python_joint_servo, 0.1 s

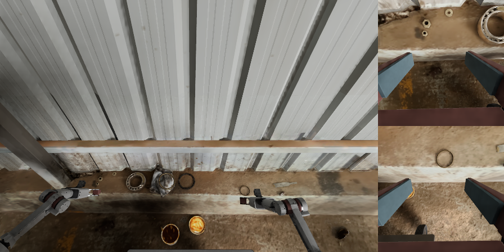R joints 94 -82 -97 -85 5 61 8, 489 -307 122, 46 0 -89, -1 -100 0, 78. L joints -77 -61 109 -97 -11 50 -26, 532 521 121, 46 1 -89, -1 -100 -1, 78. Torso joints 387. Base. Camera 113 -1 1039, 70 1 -71, 0 -100 -1
right.servo_j([1.638, -1.423, -1.699, -1.492, 0.093, 1.072, 0.140])
right.gripper.move(0.078)
left.servo_j([-1.339, -1.056, 1.900, -1.697, -0.184, 0.871, -0.451])
left.gripper.move(0.078)
torso.move(0.387)
base.move(0.000, 0.000, 0.000)

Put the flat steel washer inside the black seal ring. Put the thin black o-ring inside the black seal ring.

base.move(0.010, 0.000, -0.001)
